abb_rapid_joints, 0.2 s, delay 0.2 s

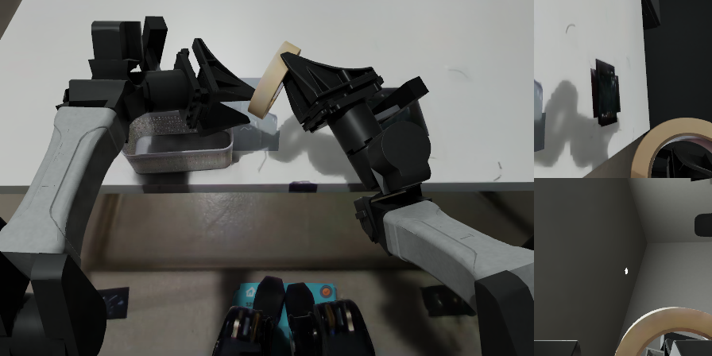R joints 18 121 81 66 -12 103, 531 5 221, 77 48 42, 29 33 -90, 17. L joints -3 134 131 -32 56 -48, 542 60 130, 41 -85 -32, -5 -37 93, 54. Camera 73 21 611, 58 2 -81, 0 -100 -2
T_ROB_R: MoveAbsJ [18.1,120.7,80.6,65.9,-12.4,103.0], vmax, fine, tool0;
T_ROB_R: g_MoveTo 17.0;
T_ROB_L: MoveAbsJ [-3.5,134.1,131.3,-31.6,55.8,-48.5], vmax, fine, tool0;
T_ROB_L: g_MoveTo 54.1;

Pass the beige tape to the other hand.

T_ROB_R: MoveAbsJ [16.8,120.7,79.5,63.2,-10.4,102.3], vmax, fine, tool0;
T_ROB_R: g_MoveTo 0.0;
T_ROB_L: MoveAbsJ [-0.4,130.7,129.9,-32.1,56.1,-46.6], vmax, fine, tool0;
T_ROB_L: g_MoveTo 53.5;
